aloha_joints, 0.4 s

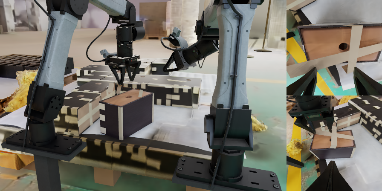R joints 13 99 68 -24 -51 -39, 369 -15 263, 19 83 -52, 94 -30 -14, 0. L joints -13 113 95 -72 0 -85, 365 141 212, 1 -1 -100, 95 -31 1, 64. Camera -474 -203 430, 91 30 -30, 31 -95 0
[-0.235, 1.965, 1.655, -1.249, 0.005, -1.488, 0.65, 0.221, 1.734, 1.188, -0.418, -0.883, -0.674, 0.00]

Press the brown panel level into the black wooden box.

[-0.217, 1.923, 1.514, -1.115, 0.000, -1.494, 0.67, 0.221, 1.734, 1.188, -0.418, -0.883, -0.674, 0.00]
